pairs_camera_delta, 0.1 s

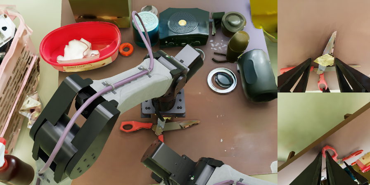R 72 191 809, -16 11 98, -86 -50 -8, 9. L 62 53 869, 3 39 92, 100 -2 -3, 56. Camera 833, -4 -42 -91

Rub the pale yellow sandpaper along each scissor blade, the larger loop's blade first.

R: position x=+0 y=+0 z=+0 rotation rx=-0.1 ry=+0.0 rz=-0.1 grip=-9 | L: position x=+1 y=-2 z=-4 rotation rx=+0.4 ry=+0.5 rz=+0.2 grip=+4
